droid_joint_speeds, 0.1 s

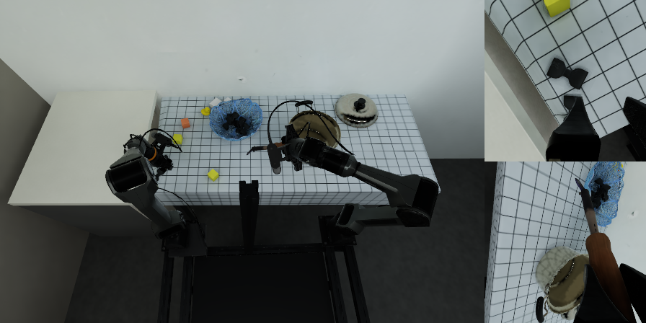R joints 57 71 -59 -30 57 -35, 228 -98 279, 57 16 -81, 78 21 59, 30. L joints 22 94 -45 -16 38 66, 279 374 78, 20 -11 -97, -53 -85 -1, 50. Camera -197 43 1008, 46 1 -89, -3 -100 -2

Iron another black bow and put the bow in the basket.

[0.00, 0.00, 0.00, 0.00, 0.00, 0.00, 1.00, 0.25, 0.02, 0.01, -0.06, 0.02, 0.33, 0.49]
